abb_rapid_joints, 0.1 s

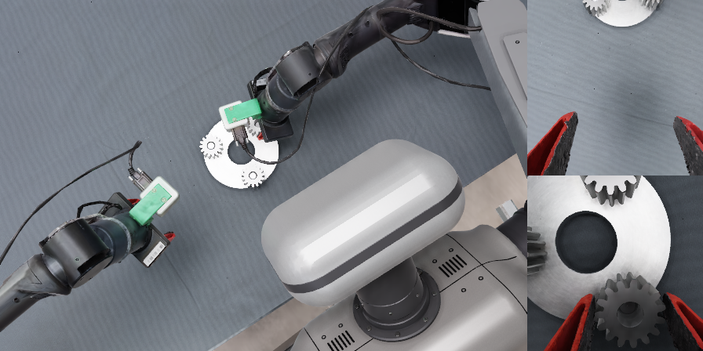R joints 18 153 -66 -30 -70 16, 378 -43 41, 8 32 -94, 96 -28 -1, 42. L joints -37 120 -38 9 69 -7, 313 199 177, 8 -34 -94, -97 -23 0, 65. Camera 146 103 1208, 13 -8 -99, -55 -83 0
T_ROB_R: MoveAbsJ [17.7,152.9,-65.6,-29.8,-70.1,15.7], vmax, fine, tool0;
T_ROB_R: g_MoveTo 42.0;
T_ROB_L: MoveAbsJ [-36.9,120.5,-38.2,8.8,69.0,-6.6], vmax, fine, tool0;
T_ROB_L: g_MoveTo 65.5;

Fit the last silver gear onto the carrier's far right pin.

T_ROB_R: MoveAbsJ [17.0,153.0,-65.9,-30.4,-69.9,15.3], vmax, fine, tool0;
T_ROB_R: g_MoveTo 28.4;
T_ROB_L: g_MoveTo 66.0;
